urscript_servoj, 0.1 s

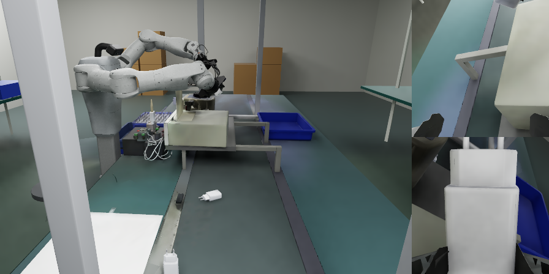R joints 0 -50 6 -57 44 -17 61, 604 -71 374, 26 86 -43, 82 4 58, 40. L joints 127 47 -114 -81 -84 -14 -44, 569 163 424, 47 -70 -53, -85 -22 -47, 63. Camera 645 -1523 624, -7 94 -32, 100 7 -1
servoj([0.0066, -0.8814, 0.1027, -1.0002, 0.7753, -0.2987, 1.0608]) # right
rq_move(132) # right
servoj([2.2164, 0.8119, -1.9873, -1.4052, -1.4578, -0.2468, -0.7631]) # left
rq_move(61) # left

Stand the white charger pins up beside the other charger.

servoj([0.0085, -0.8818, 0.1058, -0.9955, 0.7770, -0.3011, 1.0616]) # right
rq_move(255) # right
servoj([2.3569, 0.8951, -2.1263, -1.3504, -1.4171, -0.3727, -0.7509]) # left
rq_move(59) # left
